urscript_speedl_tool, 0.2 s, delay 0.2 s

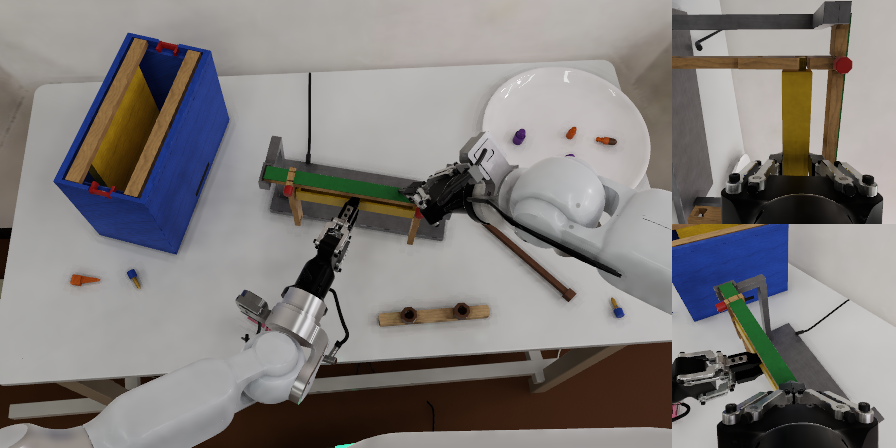R 98 855 430, -49 77 42, 65 0 76, 0. L 33 906 441, 44 -1 90, -1 -100 0, 28. Camera 1081, 0 91 40, 100 0 0

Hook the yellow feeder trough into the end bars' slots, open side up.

speedl(in_tool([0.000, 0.000, 0.000, 0.00, 0.00, 0.00]), a=5) # right
rq_move(255) # right
speedl(in_tool([0.003, -0.013, 0.000, 0.00, 0.00, 0.00]), a=5) # left
rq_move(255) # left
